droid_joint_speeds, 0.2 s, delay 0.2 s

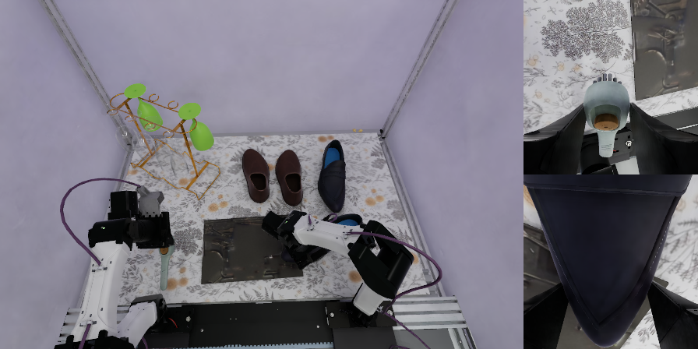R joints 49 97 57 -58 23 114, 195 -134 40, 21 -36 -91, -89 -45 -3, 76. L joints 7 59 54 -62 17 5, 199 284 158, 43 -22 -88, -8 -97 21, 43. Camera -123 -7 973, 56 -1 -83, -2 -100 0

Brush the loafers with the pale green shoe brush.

[0.00, -0.01, -0.01, 0.01, 0.00, -0.01, 0.59, 0.00, 0.00, 0.00, 0.00, 0.00, 0.00, 1.00]
